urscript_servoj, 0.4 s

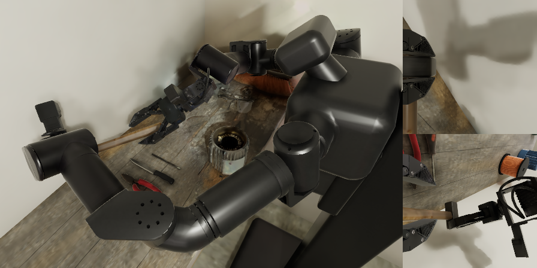R joints -72 -10 68 -111 -57 62 -22, 461 242 223, 56 69 -46, 82 -36 45, 59. L joints 100 116 114 -80 64 48 -31, 631 344 173, 57 -47 -68, -58 -81 8, 36. Camera -19 613 816, 38 -58 -72, -85 -53 -1
servoj([-1.2619, -0.1795, 1.1825, -1.9402, -1.0034, 1.0846, -0.3830]) # right
rq_move(109) # right
servoj([1.7496, 2.0263, 1.9827, -1.3932, 1.1247, 0.8295, -0.5476]) # left
rq_move(165) # left

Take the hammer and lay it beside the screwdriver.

rq_move(108) # right
servoj([1.7128, 2.0677, 1.8527, -1.1787, 0.7353, 0.4447, -0.9133]) # left
rq_move(255) # left
